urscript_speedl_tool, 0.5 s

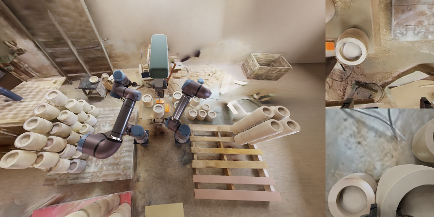R 474 1249 955, 0 100 1, 47 1 -88, 25. L -314 784 719, -3 88 48, -100 -2 -2, 88. Camera 1534, 0 86 51, 100 0 0

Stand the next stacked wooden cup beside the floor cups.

speedl(in_tool([0.000, 0.000, 0.001, 0.00, 0.00, 0.00]), a=5) # right
rq_move(255) # right
speedl(in_tool([0.000, 0.000, 0.000, 0.00, 0.00, 0.00]), a=5) # left
rq_move(0) # left
